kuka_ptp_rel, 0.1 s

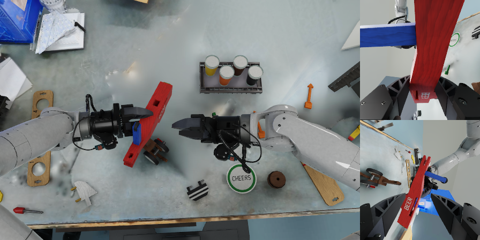R joints 16 -21 -29 -119 -13 -31 0, 370 -12 284, 14 94 -30, 2 30 95, 59. L joints -34 -52 80 -97 15 -43 60, 413 75 247, 11 -98 -13, -25 10 -96, 46. Camera 120 6 1026, 34 -2 -94, -5 -100 0

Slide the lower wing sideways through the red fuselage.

R: PTP_REL {A1 -5.89, A2 4.79, A3 2.52, A4 0.33, A5 5.58, A6 -1.15, A7 2.20}
R: GRIP(60.5)
L: GRIP(0.0)
